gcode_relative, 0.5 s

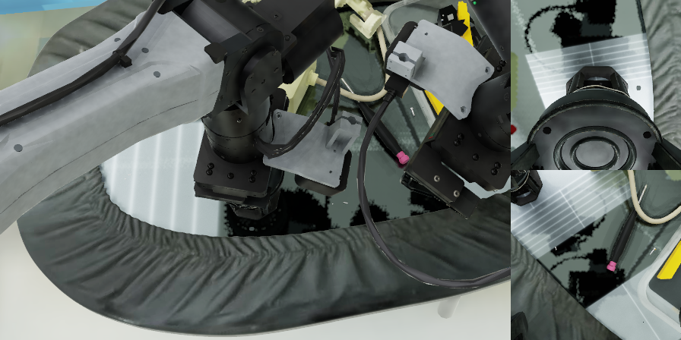R 245 -145 127, 24 33 -91, 81 -59 0, 98. L 254 33 68, 1 0 -100, -96 26 -1, 63. Camera -2 0 700, 37 4 -93, -7 -100 -7

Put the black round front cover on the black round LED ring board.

T1 G91 G1 X0.0 Y0.0 Z0.0 A0.0 B0.0 C0.0 S98.2
T2 G91 G1 X0.0 Y0.0 Z0.0 A0.0 B0.0 C0.0 S60.0
